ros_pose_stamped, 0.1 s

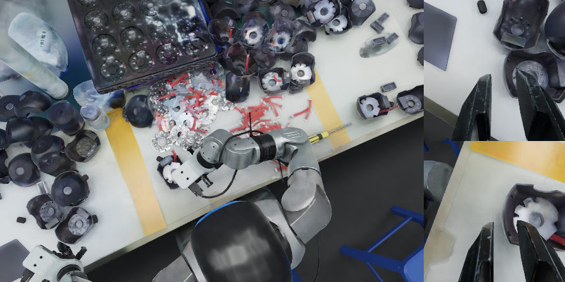R 178 36 68, -15 59 -79, 97 24 -1, 18. L 177 387 98, 63 31 -71, 45 -90 1, 18. Camera 102 8 958, 15 -8 -99, -47 -88 0
right_pose: {position: {x: 0.1784, y: 0.0365, z: 0.0682}, orientation: {x: -0.584, y: -0.745, z: -0.196, w: 0.256}}
right_gripper: {position: 0.0182}
left_pose: {position: {x: 0.1772, y: 0.3870, z: 0.0979}, orientation: {x: -0.901, y: -0.213, z: -0.368, w: 0.084}}
left_gripper: {position: 0.0185}

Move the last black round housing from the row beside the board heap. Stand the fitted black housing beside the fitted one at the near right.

right_pose: {position: {x: 0.1783, y: 0.0363, z: 0.0681}, orientation: {x: -0.584, y: -0.745, z: -0.196, w: 0.256}}
right_gripper: {position: 0.0177}
left_pose: {position: {x: 0.1790, y: 0.3868, z: 0.0925}, orientation: {x: -0.901, y: -0.213, z: -0.368, w: 0.084}}
left_gripper: {position: 0.0181}
